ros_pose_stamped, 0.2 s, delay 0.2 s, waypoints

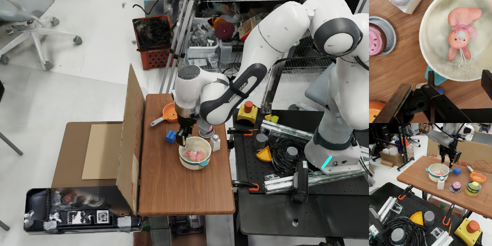R 543 19 90, 2 -1 -100, 35 94 0, 61. Camera 492 858 1188, 4 -64 -77, -100 -7 0
pose: {position: {x: 0.5433, y: 0.0190, z: 0.0897}, orientation: {x: 0.177, y: 0.984, z: -0.002, w: 0.013}}
gripper: {position: 0.0614}

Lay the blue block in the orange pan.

pose: {position: {x: 0.6134, y: -0.0379, z: 0.0713}, orientation: {x: 0.177, y: 0.984, z: 0.000, w: 0.001}}
gripper: {position: 0.0623}
